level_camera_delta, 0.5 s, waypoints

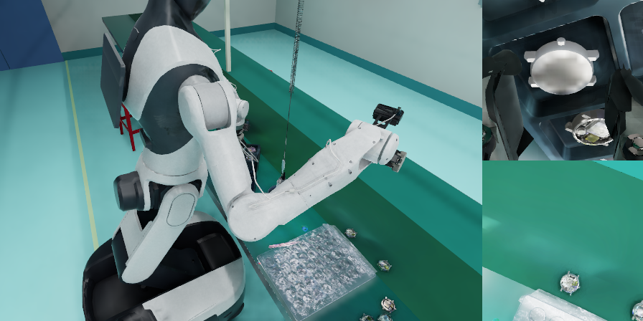R 409 525 684, 50 60 62, 78 0 -62, 120. L -26 855 1127, 0 100 0, 90 0 -44, 43. Camera 886, 0 62 78, 100 0 0

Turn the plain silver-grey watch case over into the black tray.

L499512499499500500487
